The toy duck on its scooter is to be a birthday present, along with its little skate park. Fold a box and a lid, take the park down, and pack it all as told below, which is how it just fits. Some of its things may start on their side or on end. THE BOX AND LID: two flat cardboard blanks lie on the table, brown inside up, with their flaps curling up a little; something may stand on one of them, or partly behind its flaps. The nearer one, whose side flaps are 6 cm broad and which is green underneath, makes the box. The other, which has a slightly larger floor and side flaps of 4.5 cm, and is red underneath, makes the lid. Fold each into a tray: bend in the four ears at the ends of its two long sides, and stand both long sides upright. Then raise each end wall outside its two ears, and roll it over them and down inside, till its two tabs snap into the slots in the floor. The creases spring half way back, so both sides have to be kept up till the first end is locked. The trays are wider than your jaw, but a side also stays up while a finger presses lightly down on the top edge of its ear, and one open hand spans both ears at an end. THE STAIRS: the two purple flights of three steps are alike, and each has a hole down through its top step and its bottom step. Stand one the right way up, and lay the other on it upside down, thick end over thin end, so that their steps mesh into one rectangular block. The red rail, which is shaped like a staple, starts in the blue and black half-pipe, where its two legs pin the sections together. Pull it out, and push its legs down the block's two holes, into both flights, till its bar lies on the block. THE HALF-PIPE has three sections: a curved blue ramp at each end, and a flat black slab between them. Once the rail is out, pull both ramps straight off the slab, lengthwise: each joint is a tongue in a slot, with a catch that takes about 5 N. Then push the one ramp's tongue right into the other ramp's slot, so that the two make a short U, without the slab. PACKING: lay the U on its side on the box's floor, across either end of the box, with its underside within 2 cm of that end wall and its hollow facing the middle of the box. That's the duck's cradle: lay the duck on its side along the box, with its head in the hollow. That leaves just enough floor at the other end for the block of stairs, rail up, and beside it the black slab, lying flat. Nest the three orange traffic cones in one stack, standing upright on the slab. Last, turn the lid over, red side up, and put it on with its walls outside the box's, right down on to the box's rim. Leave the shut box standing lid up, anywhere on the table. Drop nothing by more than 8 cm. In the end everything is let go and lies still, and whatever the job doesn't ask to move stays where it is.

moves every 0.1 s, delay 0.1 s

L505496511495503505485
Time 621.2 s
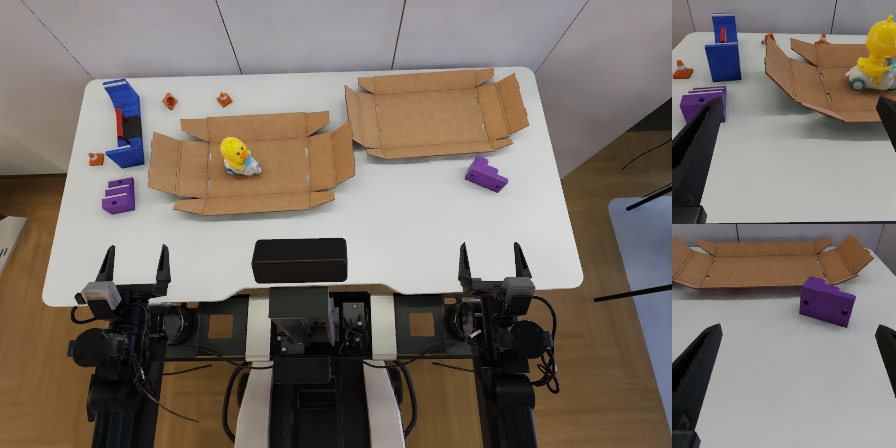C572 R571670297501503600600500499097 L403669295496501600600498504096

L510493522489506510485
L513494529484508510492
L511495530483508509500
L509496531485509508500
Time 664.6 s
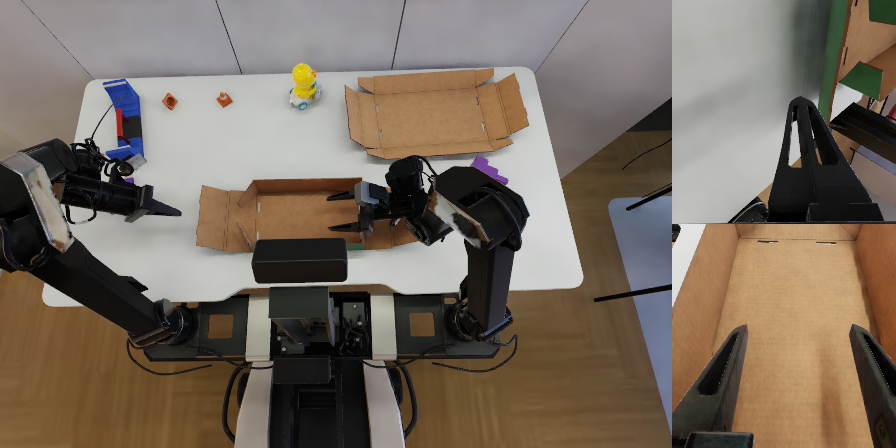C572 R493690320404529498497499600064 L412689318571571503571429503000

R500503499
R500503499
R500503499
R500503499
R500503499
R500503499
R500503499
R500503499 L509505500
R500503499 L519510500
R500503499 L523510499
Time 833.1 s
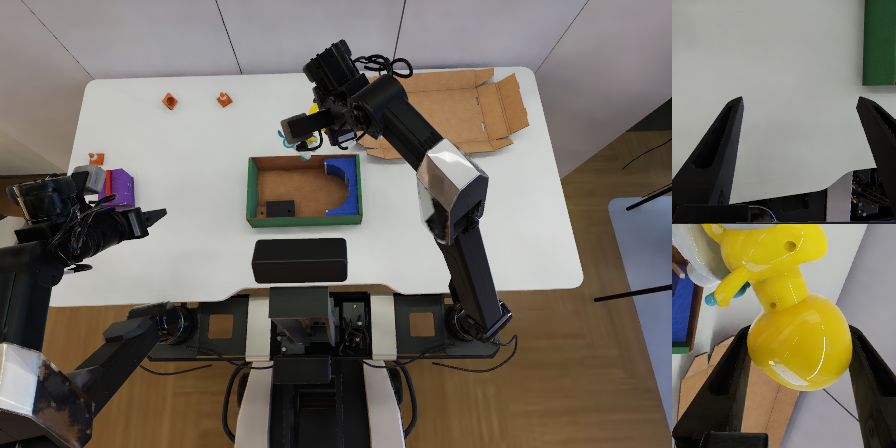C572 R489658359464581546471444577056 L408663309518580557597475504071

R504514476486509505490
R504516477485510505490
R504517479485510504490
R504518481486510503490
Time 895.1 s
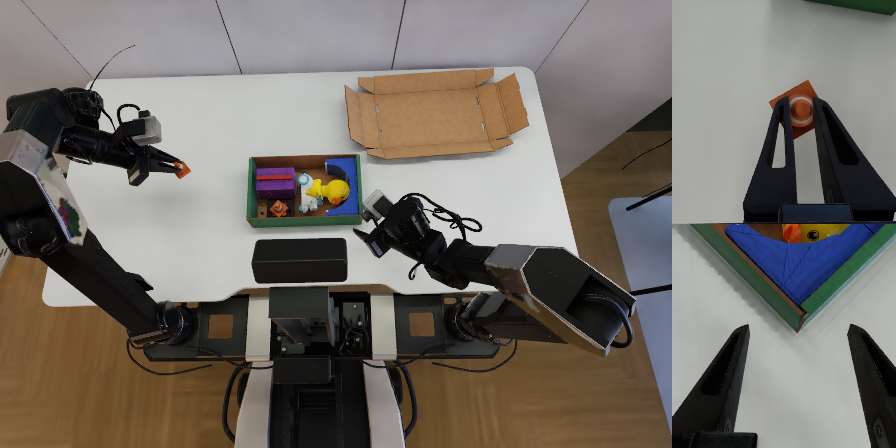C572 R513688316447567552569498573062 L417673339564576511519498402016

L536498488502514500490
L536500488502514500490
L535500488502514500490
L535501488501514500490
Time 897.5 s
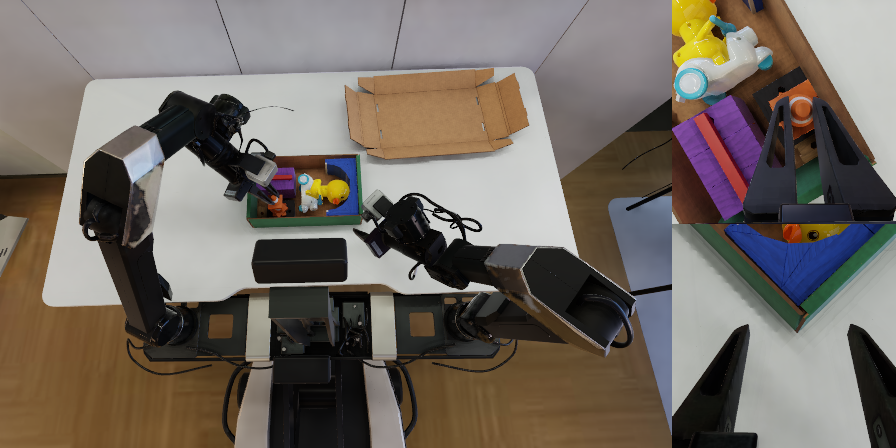C572 R513688316447567552569498573062 L465680324557576470455500411016

L500498501
L500498501
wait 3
L500507500
L500513500
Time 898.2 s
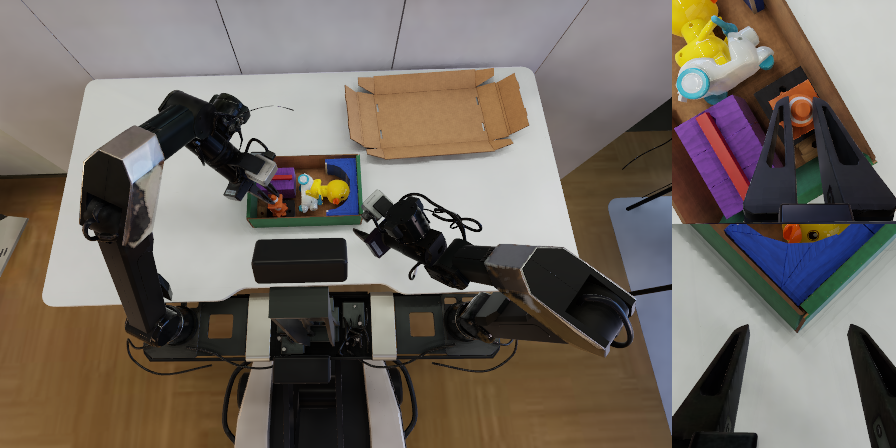C572 R513688316447567552569498573062 L465680324557577471454500411016

L500511499
L500509499
L501510500
L501510499
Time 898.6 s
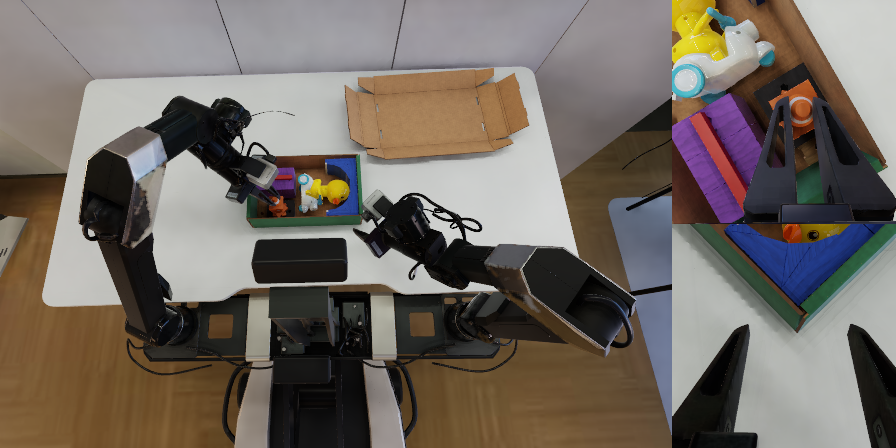C572 R513688316447567552569498573062 L465683324558577472454501411016

L500510499
L500510499
L500510499
L500508499
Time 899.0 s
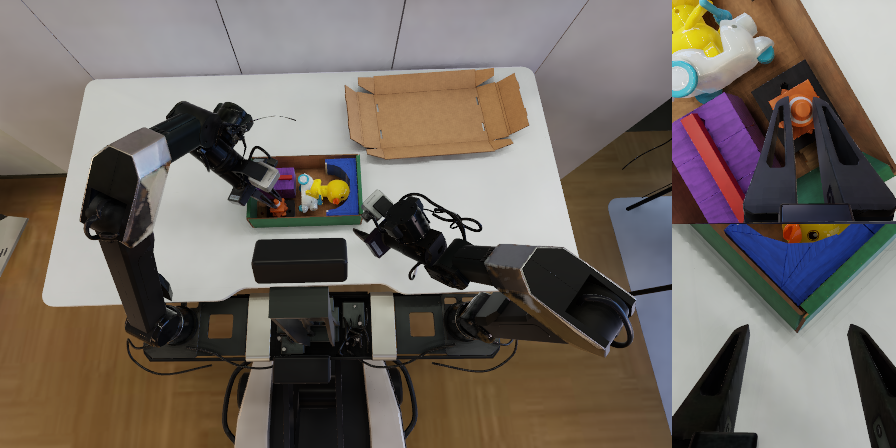C572 R513688316447567552569498573062 L466687324558577471454501411016

L500505499500500501514
L500503500500500501511
L501502500500500500508
hold
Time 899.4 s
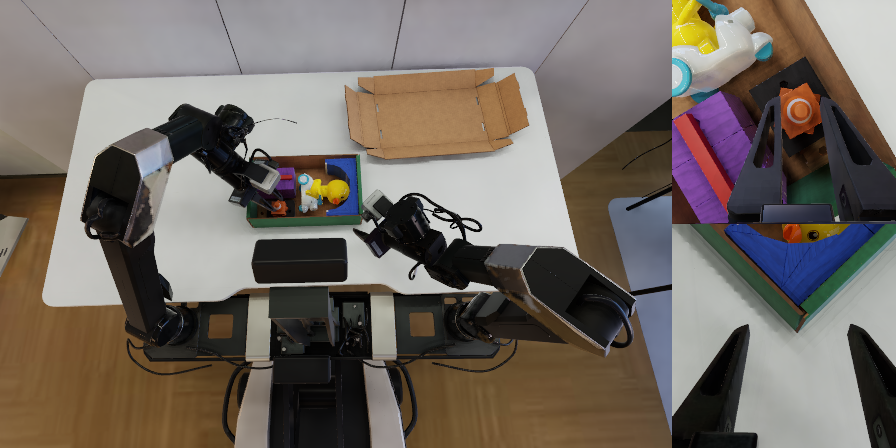C572 R513688316447567552569498573062 L465688324557577472454501411026

hold
hold
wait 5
R501500502 L491488503
R501501503499499501500 L481477506
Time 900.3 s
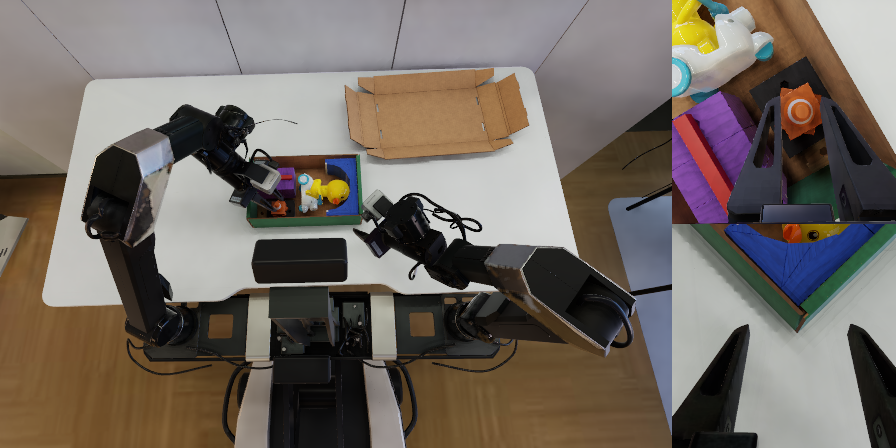C572 R513688316447567552569498573062 L465688323557577471454501411026

R501501504 L476470511
R502501504 L484479510
R501501502 L484487498501495500536
L480491486501492499536
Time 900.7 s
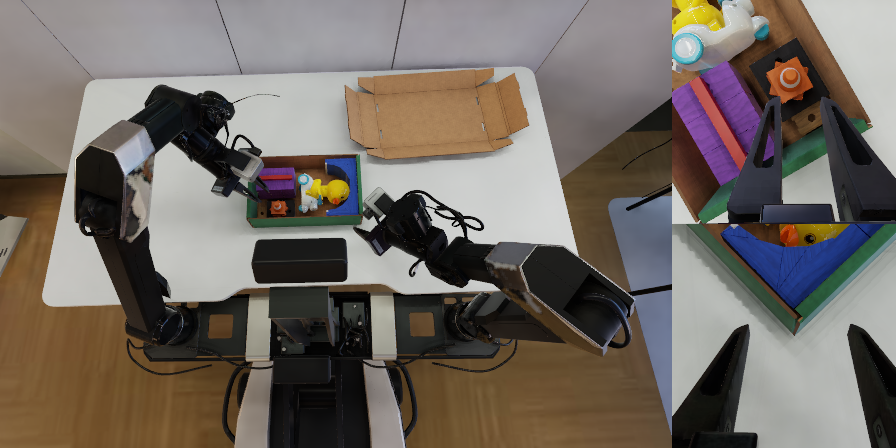C572 R513688317446567551568499573062 L459680326557577471455500411032

L482492484501486498522
L489494490502481497500
L494496492502481497500
L494496491502481497500
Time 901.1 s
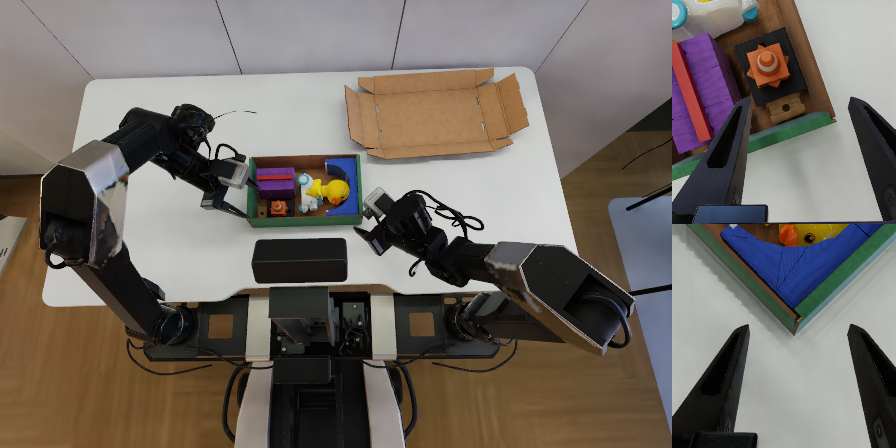C572 R513688317446567551568500573062 L454680321563576483474499403061

L495496491503481497500
L495497491503481497500
L495498492503482497500
L494499492503482498500
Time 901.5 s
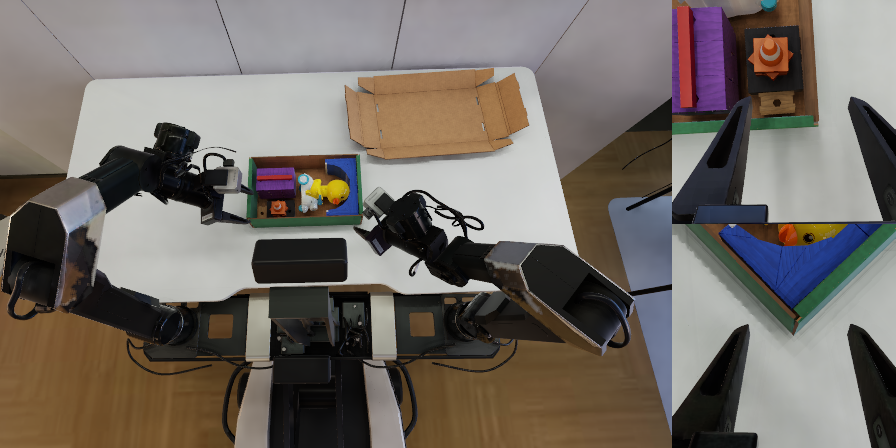C572 R513689317446567551568500573062 L452680319568574502503500400061

L494499492503482498500
L495499491504482497500
L496500492504482497500
L496501491503482498500
